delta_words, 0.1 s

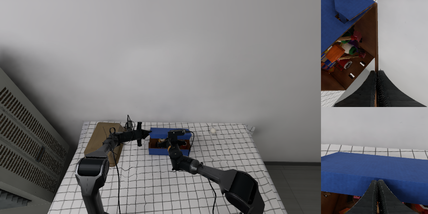R 53 745 467, -10 53 84, 99 1 11, 0. L -66 773 521, 78 42 47, 2 -77 64, 3. Camera 936, 0 73 69, 100 0 0

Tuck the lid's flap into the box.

R right 2 down 20 away 4 tipnear 2 L left 1 up 2 away 1 tipright 1 close 3
